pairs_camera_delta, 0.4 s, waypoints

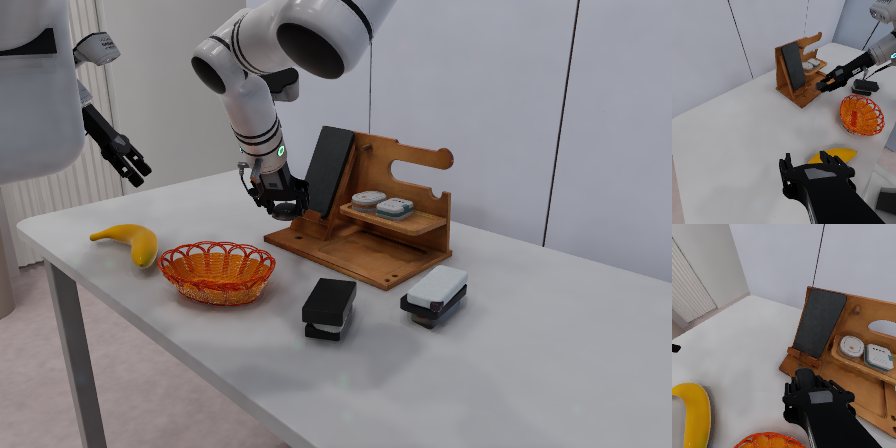R -80 -26 869, 10 49 87, 99 6 -15, 41. L -338 -87 942, 57 74 36, 12 35 -93, 61. Camera 371, 0 -94 -35

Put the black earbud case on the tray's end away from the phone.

R: position x=+149 y=-25 z=-50 rotation rx=+0.0 ry=+24.8 rz=+9.4 grip=-14 | L: position x=+0 y=+0 z=+0 grip=+1
